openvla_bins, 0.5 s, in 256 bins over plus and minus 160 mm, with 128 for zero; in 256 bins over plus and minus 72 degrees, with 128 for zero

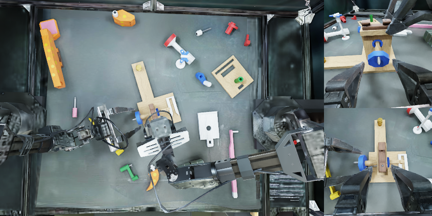R -21 41 726, -27 -63 72, 95 -30 9, 36. L -92 37 776, 91 -28 32, 31 95 -2, 57. Camera 846, 6 -5 -100

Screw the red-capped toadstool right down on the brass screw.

131 134 121 128 128 128 145 118 130 125 128 128 128 232
